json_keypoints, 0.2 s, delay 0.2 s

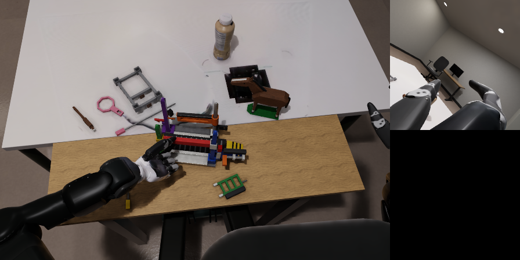R 411 -332 372, 71 66 25, 37 -65 67, 41, tips -1 87 173, -2 145 179, -14 100 120, -32 100 120, -50 102 118. L 459 94 125, 72 -70 2, 0 -3 -100, 21, tips -1 102 163, -4 141 174, 7 102 116, 26 106 115, 44 111 111. Camera 117 64 872, 44 -3 -90, -8 -100 0
{"right": {"points": [325.9, -410.8, 341.5, 399.5, -311.8, 351.7, 421.7, -351.2, 392.3], "thumb": [-0.6, 86.6, 172.7], "index": [-1.6, 144.6, 179.2], "middle": [-14.3, 100.1, 119.8], "ring": [-32.0, 99.9, 119.6], "little": [-50.3, 102.4, 118.4]}, "left": {"points": [373.5, 177.7, 122.6, 459.5, 93.4, 104.9, 459.4, 94.6, 145.9], "thumb": [-1.2, 101.7, 163.1], "index": [-4.3, 141.4, 173.6], "middle": [7.3, 102.1, 116.0], "ring": [26.2, 106.3, 114.8], "little": [44.2, 110.9, 111.4]}}

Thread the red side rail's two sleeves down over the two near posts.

{"right": {"points": [333.0, -379.9, 316.4, 391.7, -275.1, 349.3, 423.7, -324.2, 381.1], "thumb": [-0.6, 87.0, 172.6], "index": [-1.6, 144.2, 179.1], "ring": [-32.0, 100.0, 119.4]}, "left": {"points": [373.5, 177.7, 122.5, 459.5, 93.7, 115.4, 459.4, 94.3, 135.4], "thumb": [-1.2, 101.4, 163.3], "index": [-4.2, 141.1, 173.5]}}
